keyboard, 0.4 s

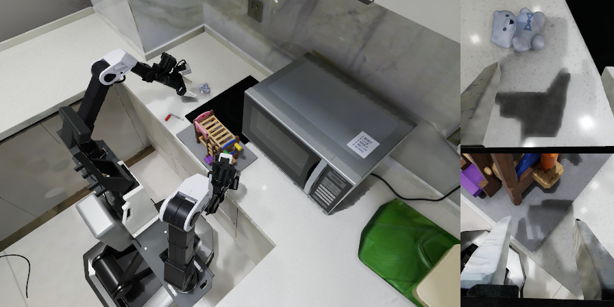R -15 910 475, 17 64 75, 98 0 -22, 57. L -186 933 940, 72 66 20, 29 -2 -96, 88. Camera 989, 0 85 53, 100 0 0

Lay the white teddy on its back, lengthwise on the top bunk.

L> d13 f2 w34 i1 e2 l2
